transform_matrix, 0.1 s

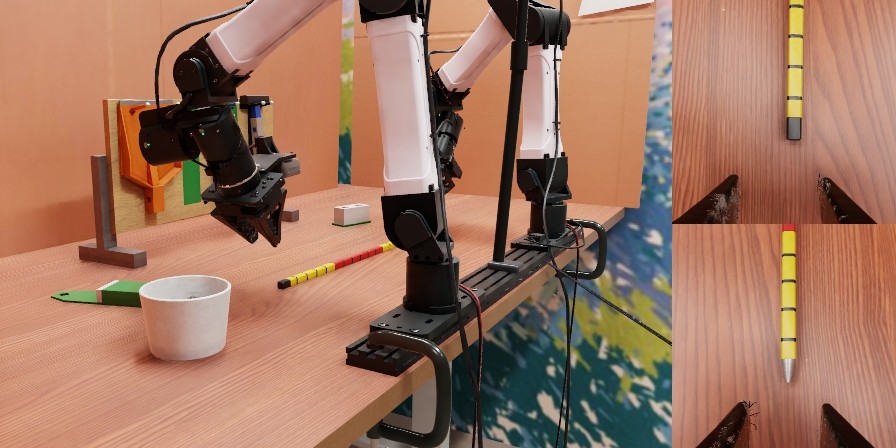R 239 -225 73, 2 61 -79, 100 -4 -1, 35. L 265 236 83, -1 -50 -87, -100 3 0, 35. Camera -320 965 277, 53 -83 -19, -84 -54 0
right matrix: 0.033 0.999 0.017 0.239 0.790 -0.036 0.612 -0.225 0.612 -0.007 -0.791 0.073; gripper: 0.035
left matrix: -0.023 -1.000 -0.014 0.265 -0.868 0.027 -0.495 0.236 0.496 0.001 -0.869 0.083; gripper: 0.035

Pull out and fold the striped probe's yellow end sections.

right matrix: 0.033 0.999 0.017 0.239 0.790 -0.037 0.612 -0.225 0.612 -0.007 -0.791 0.073; gripper: 0.034
left matrix: -0.026 -0.999 -0.032 0.256 -0.867 0.039 -0.498 0.230 0.498 0.015 -0.867 0.078; gripper: 0.034
